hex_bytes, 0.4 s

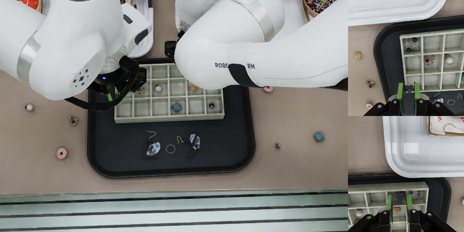R 43 821 433, 0 100 -1, 100 0 0, 25. L -120 798 362, 1 100 0, 100 -1 0, 17. Camera 866, -1 93 37, 100 1 0

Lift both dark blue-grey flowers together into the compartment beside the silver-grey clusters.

7BF9597298037F17F78658BE9A0801800800800FFF
